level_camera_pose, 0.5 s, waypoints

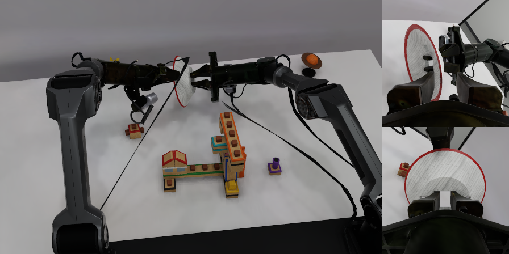R -3 925 1042, -96 26 11, -5 -54 84, 17. L -55 871 993, 82 41 40, 56 -67 -48, 31. Camera 1047, 0 73 68, 100 0 0
R499731510404526511495446584017 L486718498582541540556433452031

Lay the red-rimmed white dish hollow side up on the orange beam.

R499731510404526511495446584026 L488720501581541541558433453030
